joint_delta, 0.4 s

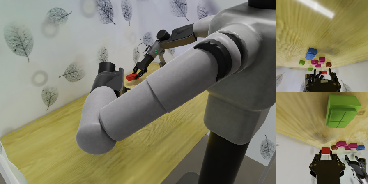R joints 70 31 -95 -46 -128 -7 -49, 587 -115 53, 24 66 -71, -94 34 0, 32. L joints -41 45 58 -95 134 -44 19, 465 69 70, 35 -58 -73, 82 57 -7, 52. Camera -182 620 632, 60 -59 -54, -70 -71 0

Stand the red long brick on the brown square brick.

R500500500500500500500494 L458496553516503516500499
